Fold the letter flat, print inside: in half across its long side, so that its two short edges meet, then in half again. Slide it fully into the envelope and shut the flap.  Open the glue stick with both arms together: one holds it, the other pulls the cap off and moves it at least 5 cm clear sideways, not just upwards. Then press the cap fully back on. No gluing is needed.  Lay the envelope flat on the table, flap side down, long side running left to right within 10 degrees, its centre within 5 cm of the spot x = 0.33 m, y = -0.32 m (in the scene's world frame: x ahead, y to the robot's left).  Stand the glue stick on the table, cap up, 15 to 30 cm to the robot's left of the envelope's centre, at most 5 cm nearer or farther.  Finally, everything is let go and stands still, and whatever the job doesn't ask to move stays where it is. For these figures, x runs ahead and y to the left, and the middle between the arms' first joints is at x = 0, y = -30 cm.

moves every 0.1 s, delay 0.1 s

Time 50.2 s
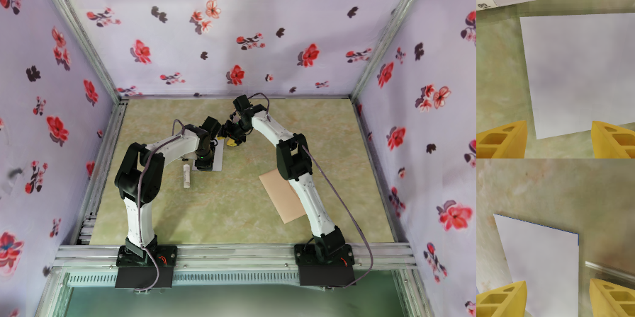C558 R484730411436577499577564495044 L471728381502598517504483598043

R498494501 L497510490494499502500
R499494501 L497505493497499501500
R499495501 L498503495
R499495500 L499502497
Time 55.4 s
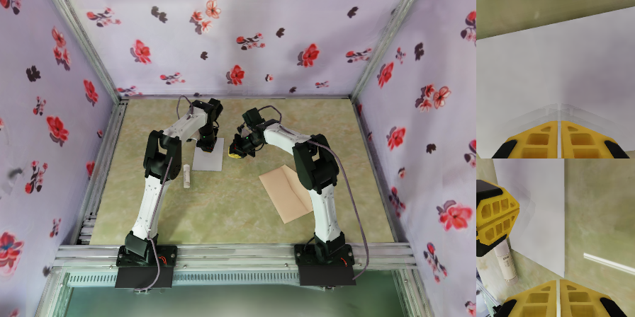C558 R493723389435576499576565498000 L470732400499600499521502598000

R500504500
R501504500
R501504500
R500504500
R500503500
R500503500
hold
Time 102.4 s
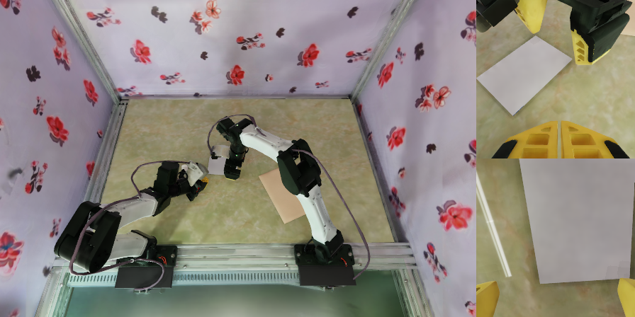C558 R496728378484599499513504599092 L473719358566555551561499421000

R488507507501497501500
R484509510502496501500
R485516509501496500500
R492525504498497498500
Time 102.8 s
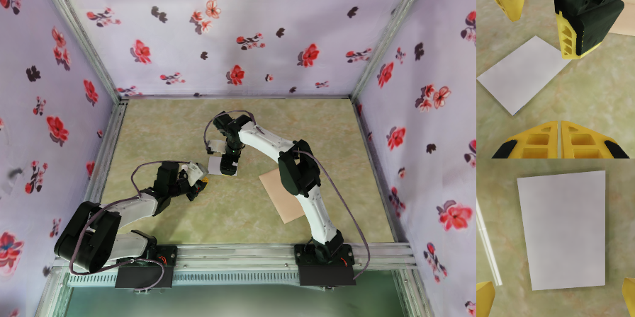C558 R490722381478598505510498599092 L473719358566555551561499421000

R495530502496497497500
R495528503497498497500
R493526505498498498500
R495525503497498497500
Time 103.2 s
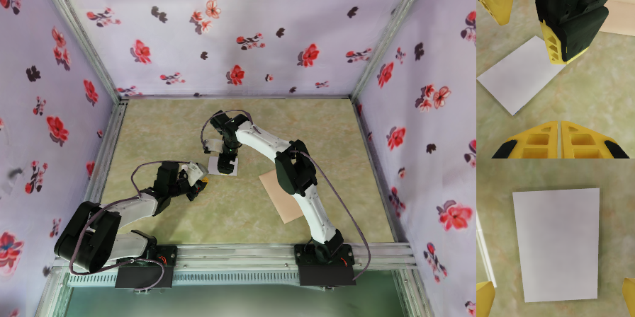C558 R488724383478597505507497600092 L473719358566555551561499421000

R496528502497498497500
R497530501497498497500
R499531500496499497500
R499531500497499497500
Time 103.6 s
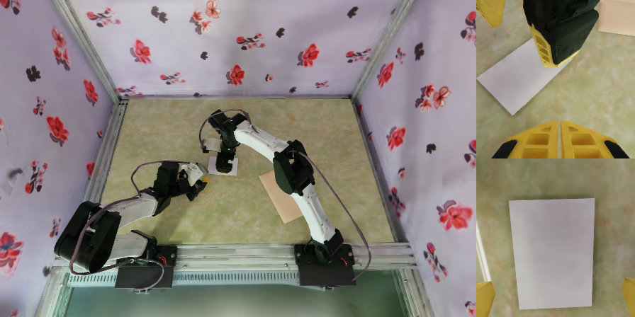C558 R487724383478597505506496600092 L473719358566555551561499421000

R499531500497500497500
R500529500497500498500
R500529500497500498500
R501529500497500497500
R501529499497500497500
R501529499497500497500
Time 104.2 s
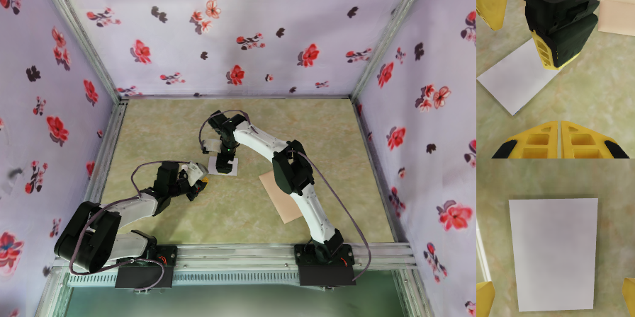C558 R487726383479598504505497600092 L473719358566555551561499421000

R500526500497500498500
R500518500
R500508500
hold
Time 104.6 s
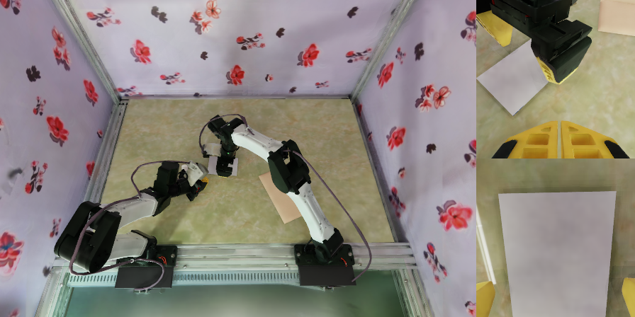C558 R487733383481598501505500600092 L473719358566555551561499421000

R499498501
R499497501
R500497501
R500497500
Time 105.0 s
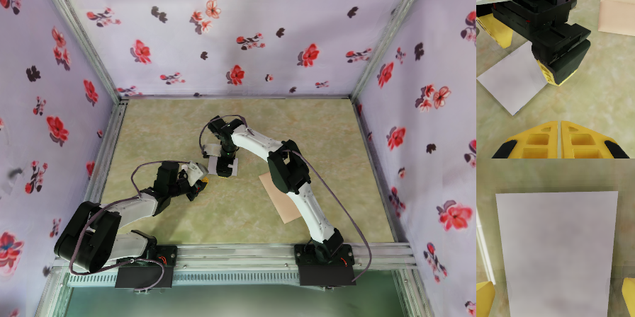C558 R487733383481598502505499600092 L473719358566555551561499421000

R500497500
R500497500
R500497500
R500497500
R500497500
R500497500
R500497500
R500498500
R500498500
R500497500
R500498500
R499498500
R499499500
R499501501
R499504501
R499507501
R499507501
R500509501
R500512500
R500512499
R500512500
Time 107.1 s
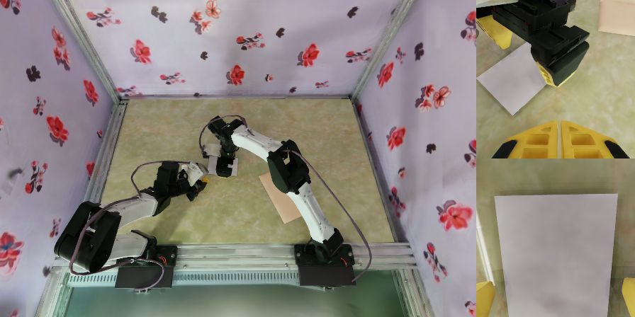C558 R487734383480598502505499600092 L473719358566555551561499421000

R500510500
R500509500
R501509499
R501509499
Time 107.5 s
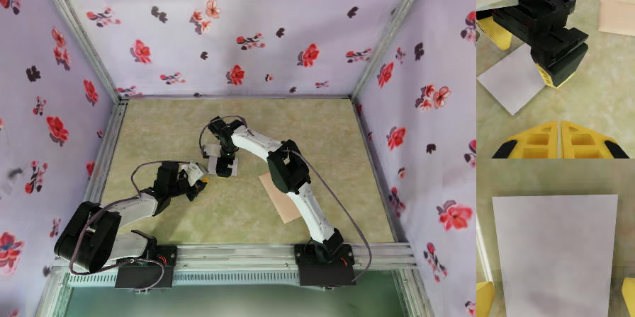C558 R486734383480598502505499600092 L473719358566555551561499421000

R501509499
R500506500
R500506500
R501506499
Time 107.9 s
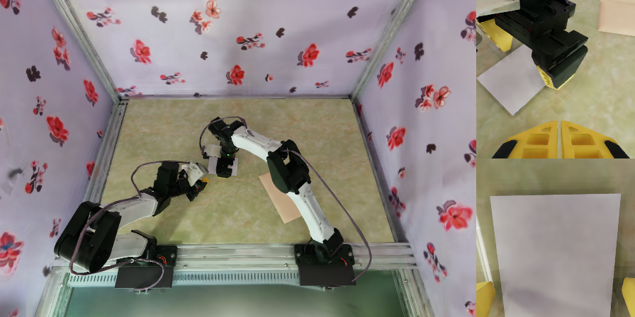C558 R486735383480598502505499600092 L473719358566555551561499421000

R501506499
R501505499
R501504499
hold
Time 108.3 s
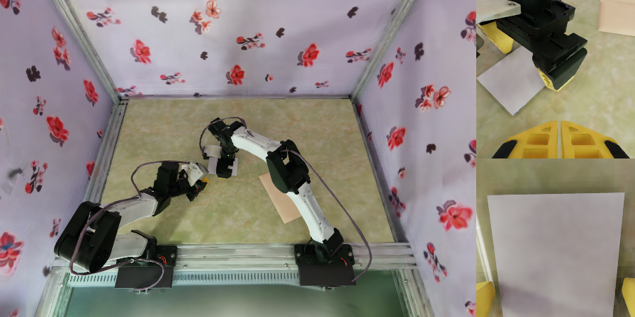C558 R486736383480598502505499600092 L473719358566555551561499421000

hold
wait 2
R500499500500500500495
R500499500500500500495
R500499500500500500494
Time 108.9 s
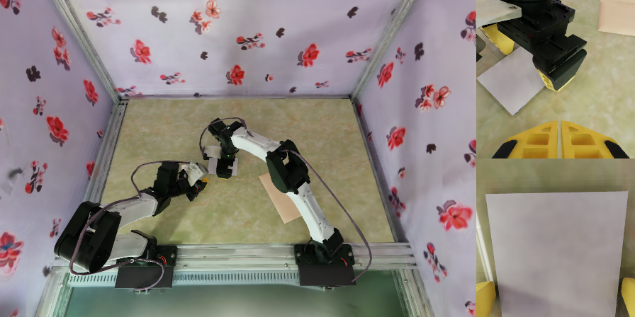C558 R486736383480598502505499600088 L473719358566555551561499421000

R500499500500500500494
R500499500500500500494
R500499500500500500495
R500499500500500500495
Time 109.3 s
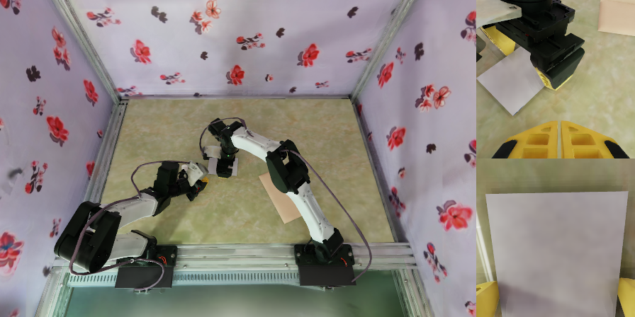C558 R486736383480598502505499600084 L473719358566555551561499421000

hold
R500499500500500500507
hold
hold
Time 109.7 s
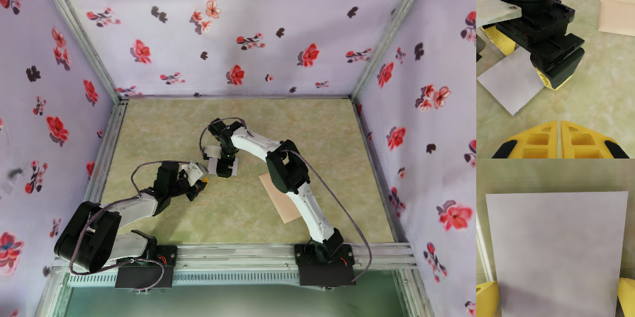C558 R486736383480598502505499600084 L473719358566555551561499421000

hold
R499498500
R499497500
R499494500
R500492501
R500489501
R500485501
R500481500
R500478499
R501478499
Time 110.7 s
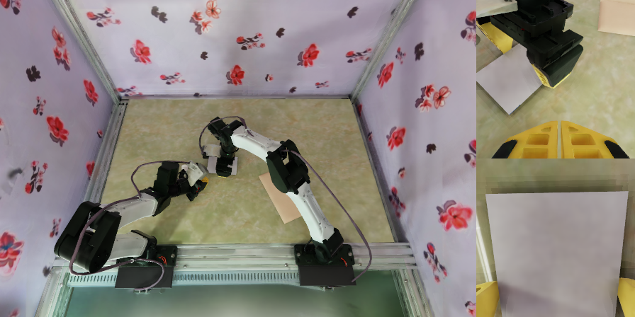C558 R486734384480598502505499600084 L473719358566555551561499421000

R502479498
R502483498
R503487497
R502487498
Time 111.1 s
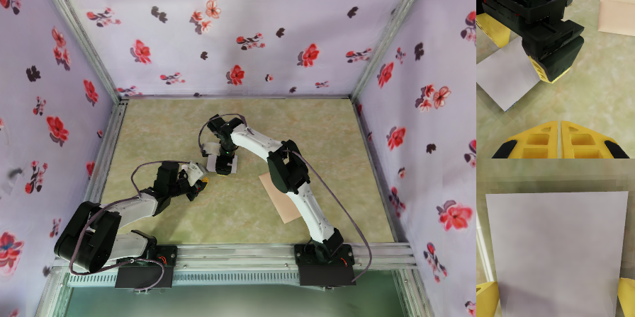C558 R486732384480598502505499600084 L473719358566555551561499421000

R502489498
R501489498
R501489499
R501489500
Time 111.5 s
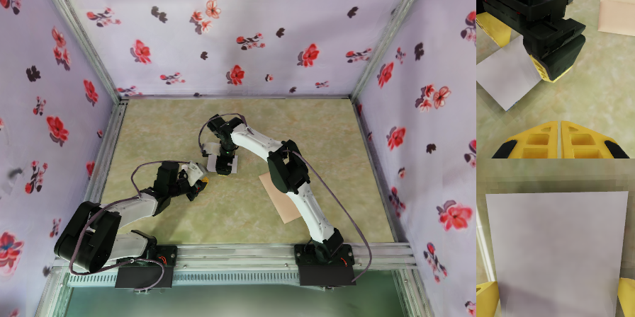C558 R486731383481598501505500600084 L473719358566555551561499421000

R500489500
R500491500
R499492500
R499492501
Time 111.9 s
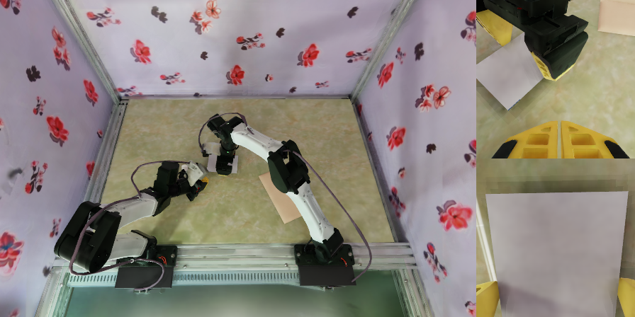C558 R487731383481598500505500600084 L473719358566555551561499421000

R499492502
R499493502
R499496501
hold
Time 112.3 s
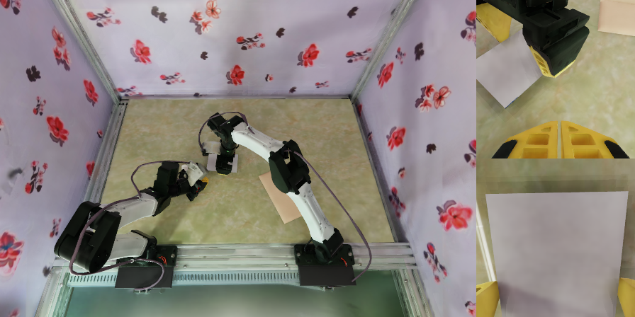C558 R486729383480598502505499600084 L473719358566555551561499421000

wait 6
R500499501
R500496501
R504492499500502500500
R508488498500503499500
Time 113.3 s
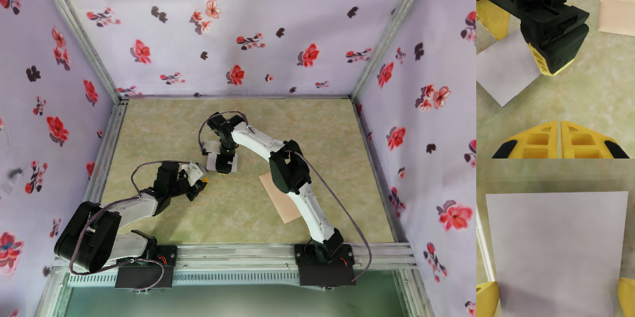C558 R486728384480598502505499600084 L473719358566555551561499421000

R520486494500507499500
R532487489499512499500
R542493488499516498500 L504500501
R545497495501519499500 L508501502
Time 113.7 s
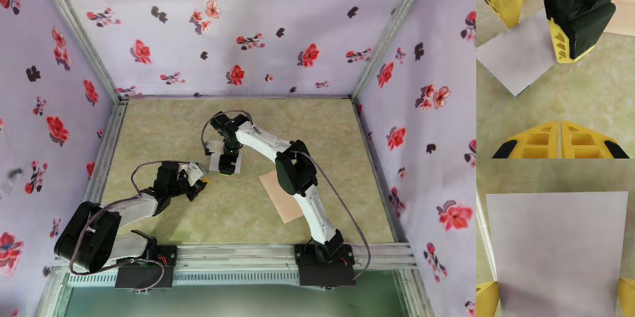C558 R494722378481598501511501599084 L473719358566555551561499421000

R537501502503518500500 L510501503
R537504502504518500500 L517502507
R538504502504519500500 L524501511500497500500
R538504501504518499500 L526498514501496499500
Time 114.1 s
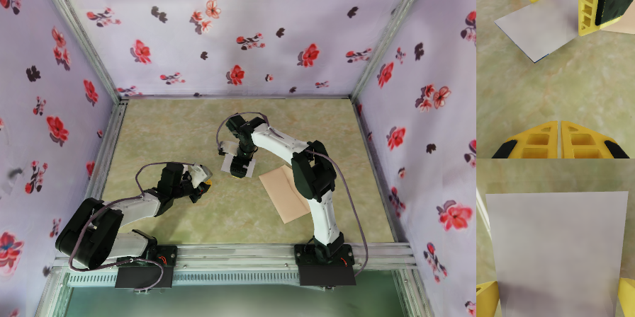C558 R506721374481598503526503596084 L479721356568557547558499418000

R538503504505518499500 L531496518502495498500
R537503504505518499500 L535496520503494498500
R540505501504519498500 L541498521502494498500
R529505504504514498500 L528496519503494498500
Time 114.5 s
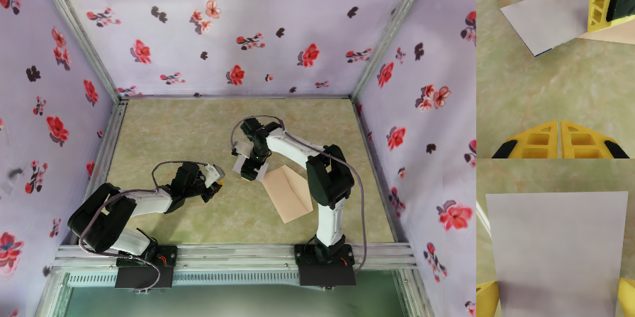C558 R518720372481598506541502591084 L491722358568557545556499417000

R529505504504514498500 L528495520503493498500
R531505502504515498500 L531497519502493498500
R539507498503517497500 L541500519501494498500
R532505501503514497500 L530500517501494498500
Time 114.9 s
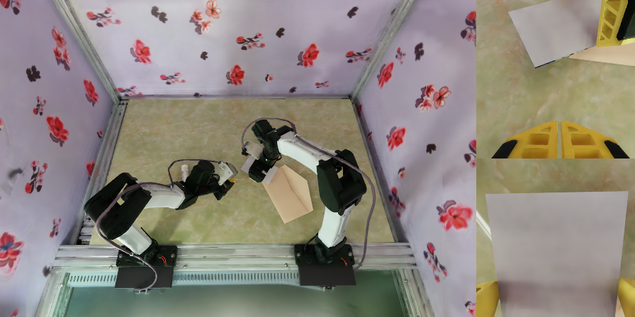C558 R527720370482598509552501585084 L502722361568557546556500417000

R532504503503514497500 L529500517501494498500
R534506501503515497500 L532501517501494498500
R542507497502517497500 L541503518501495498500
R533506499502514497500 L530503514501495499500
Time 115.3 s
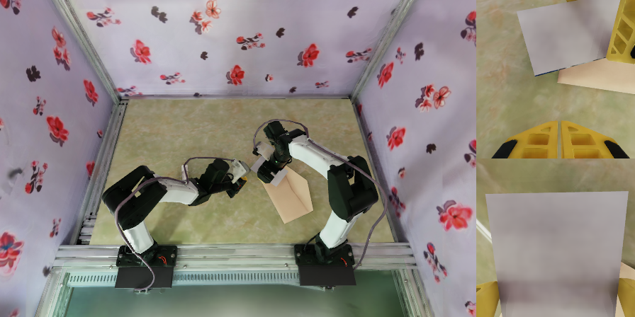C558 R536720369484598512563501578084 L513723363568556547557500418000

R534505500503514497500 L526506514501494499500
R538506498503516497500 L526509514501494499500
R542508495502517496500 L528512514500495499500
R545506495502518496500 L524513513501495499500
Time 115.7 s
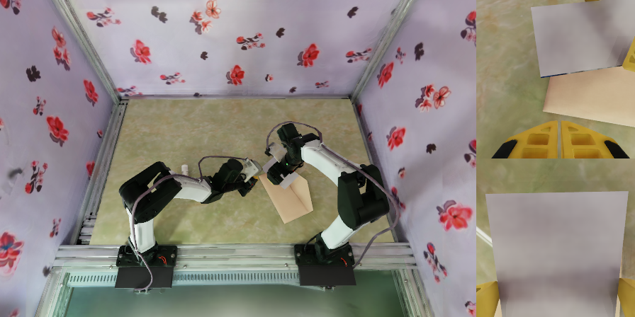C558 R546719367485598515573501568084 L522725365568556547557500418000

R545506495502518496500 L517512512501495499500
R543507495501517496500 L513512512501495499500
R539509495501515496500 L509511510501495499500
R532512496500513496500 L506509509501495498500
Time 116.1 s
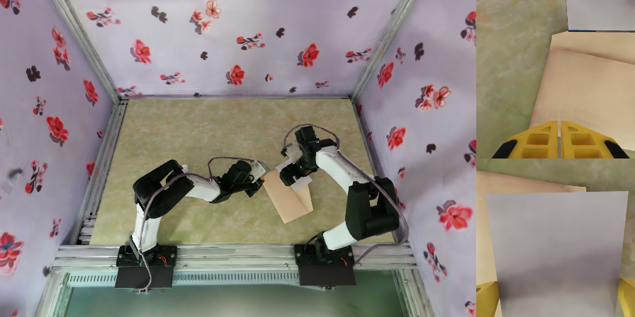C558 R558718365488598518583500556084 L527729366567556548558500418000

R528514495500511496500 L503507509501496498500
R524513498500509496500 L503506509501496498500
R521512500501508496500 L502505508501496499500
R518512501502507496500 L502505508501496499500
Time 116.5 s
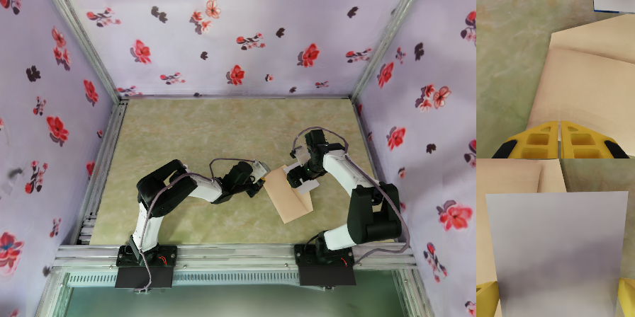C558 R564720363490598518587500549084 L527730367567556548558500419000

R516513501502506496500 L501504508501496499500
R516513501501506496500 L502504508501496499500
R514511502501505496500 L501504507501497499500
R512512503501504496500 L501505507500497499500
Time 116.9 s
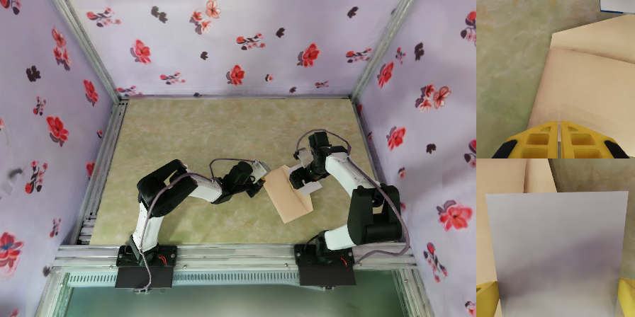C558 R566722362490598519589500546084 L527730367567556549559500419000

R510514502501503496500 L501503506500497499500
R509513502501503496500 L501501505
R509512502500503496500 L501498504
R509510502500503496500 L500499502
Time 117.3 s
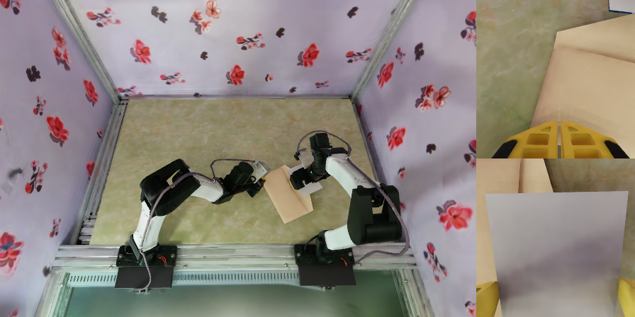C558 R566723362490598519589500546084 L528731368566555551561500420000

R509509502500503496500
R509510502500503496500
R509510501500503496500 L499502500
R508509501500503497500
